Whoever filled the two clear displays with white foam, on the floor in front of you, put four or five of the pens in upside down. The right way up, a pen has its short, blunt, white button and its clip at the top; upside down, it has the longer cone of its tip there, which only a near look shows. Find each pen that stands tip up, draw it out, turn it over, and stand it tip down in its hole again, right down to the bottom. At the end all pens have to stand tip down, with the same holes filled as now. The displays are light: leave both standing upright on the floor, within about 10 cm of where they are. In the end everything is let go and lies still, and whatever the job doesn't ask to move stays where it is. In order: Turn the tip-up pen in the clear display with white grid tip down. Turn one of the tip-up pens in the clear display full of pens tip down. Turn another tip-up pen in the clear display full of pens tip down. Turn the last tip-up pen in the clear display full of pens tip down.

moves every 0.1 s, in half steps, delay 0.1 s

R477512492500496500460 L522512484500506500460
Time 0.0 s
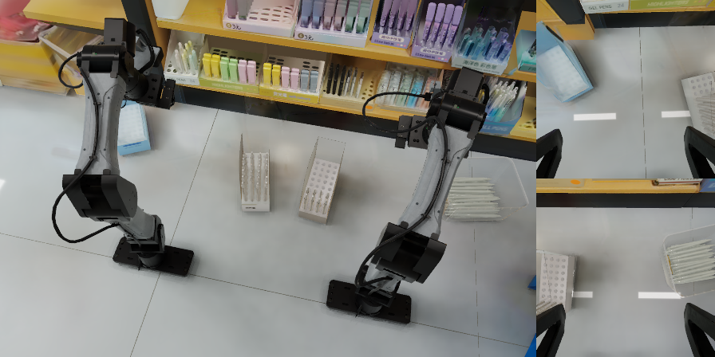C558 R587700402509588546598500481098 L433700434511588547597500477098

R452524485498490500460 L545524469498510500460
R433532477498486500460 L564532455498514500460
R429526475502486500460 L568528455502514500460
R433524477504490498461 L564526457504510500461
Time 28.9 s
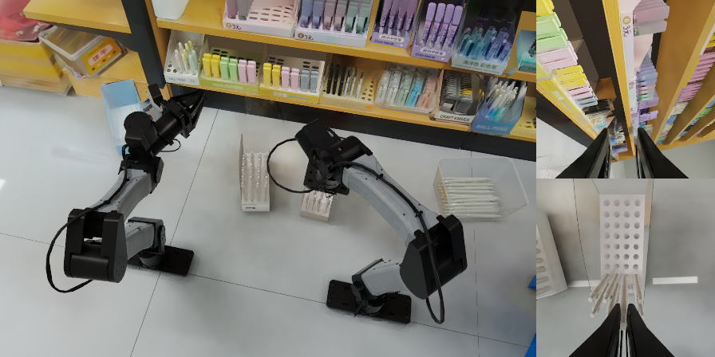C558 R536733396506592539597504476007 L462703441564488576504402482023

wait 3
R498506500498500498493
R494512501496498496493
R496512500496498496493
R496518500493498495493
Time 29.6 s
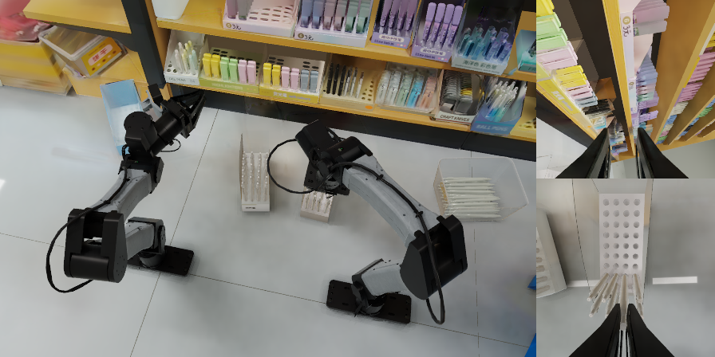C558 R536734396506592538597504476007 L462703441564488576504402482023

R494522501491498495493
R494526505489498493493
R493526507491498493493
R494520505493500495493
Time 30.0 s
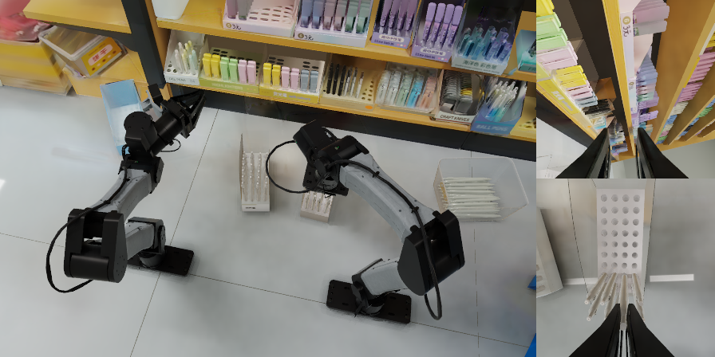C558 R536736396508593536597501476007 L462703441564488576504402482023

R494518505494500497493
R494520505494500497493
R494520505493500495493
R496522504496500496493
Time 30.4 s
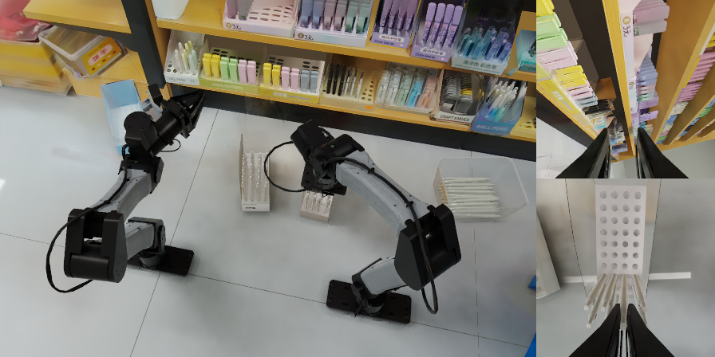C558 R535738397509594534597500476007 L462703441564488576504402482023

R498524502
R500526502
R500524504498500500493
R501522506
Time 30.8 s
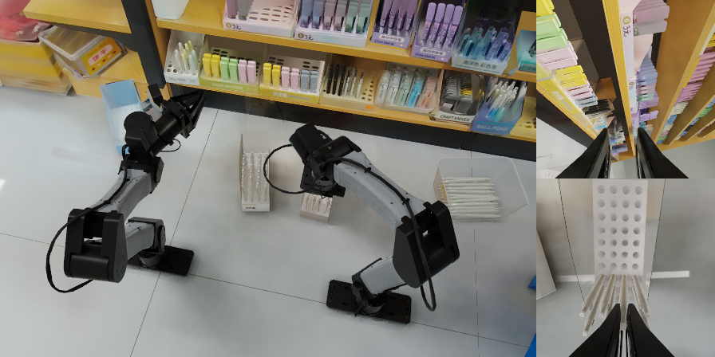C558 R535741397509594533597499476007 L462703441564488576504402482023

R500516504
R498518504
R498518504
R500522504
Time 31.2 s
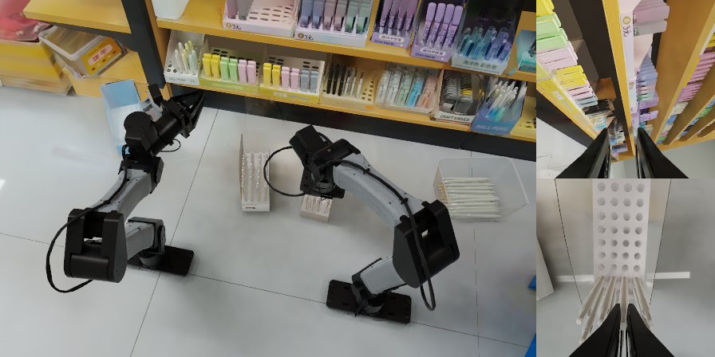C558 R535743397509594534597499477007 L462703441564488576504402482023

R501524506
R499524506
R499524506
R499522506
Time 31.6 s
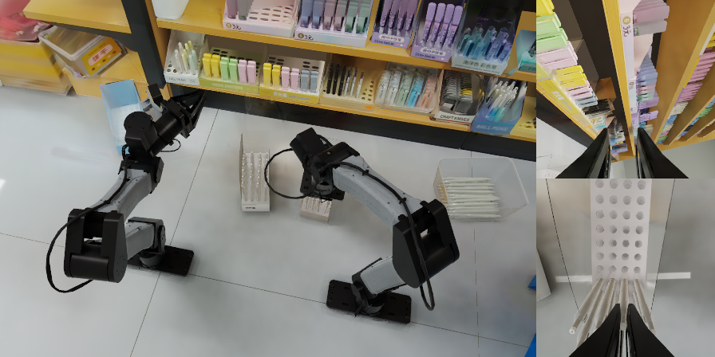C558 R535746398509594534597499477007 L462703441564488576504402482023

R498518504
R500500500500500500493
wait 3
R500500500500500500514
hold
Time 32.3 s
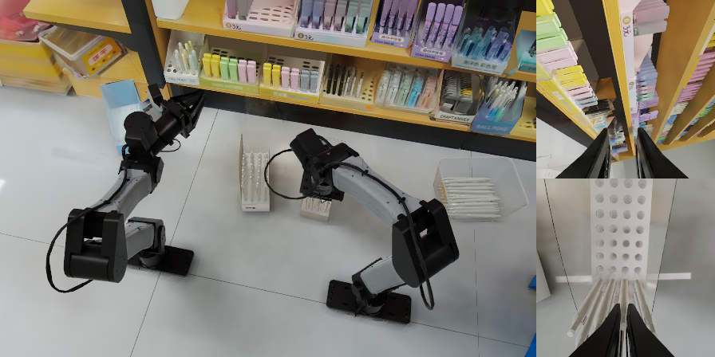C558 R535746398508594534597500477008 L462703441564488576504402482023

hold
R500500500500500500490
R500500500500500500490
R500500500500500500494
